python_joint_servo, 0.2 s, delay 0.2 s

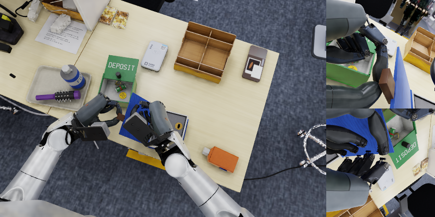R joints -27 9 62 -69 4 -13 7, 335 136 184, -20 88 -44, 95 29 14, 0, tips 21 91 49, 6 125 123, -22 86 78, -43 102 81, -63 119 75. L joints 4 7 -4 -94 -37 -20 -27, 335 175 147, 12 -81 -57, -94 9 -33, 0, tips 21 -62 66, 12 -118 126, -18 -102 59, -38 -117 64, -56 -130 67. Camera 195 -10 851, 28 9 -96, 29 -96 0
right.servo_j([-0.480, 0.152, 1.087, -1.197, 0.077, -0.220, 0.120])
right.gripper.move(0.000)
right.move_thumb(0.021, 0.091, 0.049)
right.move_index(0.006, 0.125, 0.123)
right.move_middle(-0.022, 0.086, 0.078)
right.move_ring(-0.043, 0.102, 0.081)
right.move_little(-0.063, 0.119, 0.075)
left.servo_j([0.074, 0.129, -0.067, -1.632, -0.638, -0.355, -0.474])
left.gripper.move(0.000)
left.move_thumb(0.021, -0.062, 0.066)
left.move_index(0.012, -0.118, 0.126)
left.move_middle(-0.018, -0.102, 0.059)
left.move_ring(-0.038, -0.117, 0.064)
left.move_little(-0.056, -0.130, 0.067)

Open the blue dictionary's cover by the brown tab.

right.servo_j([-0.422, -0.091, 1.069, -1.497, 0.101, -0.205, 0.280])
right.gripper.move(0.018)
right.move_index(0.006, 0.131, 0.126)
left.servo_j([0.042, 0.166, -0.061, -1.372, -0.706, -0.195, -0.637])
